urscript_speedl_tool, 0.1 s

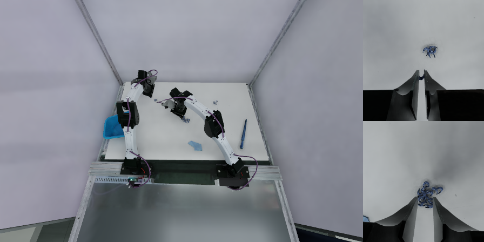R -4 903 546, -23 97 10, 29 -3 96, 27. L -245 873 721, 18 84 52, 94 2 -35, 12. Camera 952, 0 87 49, 100 0 0

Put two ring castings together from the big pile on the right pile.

speedl(in_tool([-0.019, -0.011, 0.058, 0.05, -0.06, -0.03]), a=5) # right
rq_move(184) # right
speedl(in_tool([0.074, -0.010, 0.110, -0.01, 0.06, -0.03]), a=5) # left
rq_move(255) # left
